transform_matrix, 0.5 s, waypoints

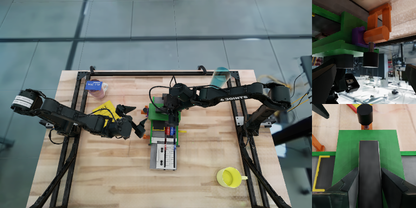R 82 -25 114, 3 70 -71, 100 -5 0, 24. L 57 92 128, 60 -65 -47, 72 69 -2, 80. Camera -262 10 937, 42 0 -91, 0 -100 -1
right matrix: 0.041 0.999 0.035 0.082 0.707 -0.054 0.705 -0.025 0.706 -0.004 -0.708 0.114; gripper: 0.024
left matrix: -0.343 0.723 0.600 0.057 0.328 0.690 -0.645 0.092 -0.880 -0.024 -0.474 0.128; gripper: 0.080

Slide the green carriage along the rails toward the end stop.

right matrix: 0.038 0.999 0.033 0.103 0.708 -0.050 0.704 -0.027 0.705 -0.003 -0.709 0.114; gripper: 0.023
left matrix: -0.343 0.723 0.600 0.057 0.329 0.690 -0.644 0.092 -0.880 -0.023 -0.475 0.127; gripper: 0.081
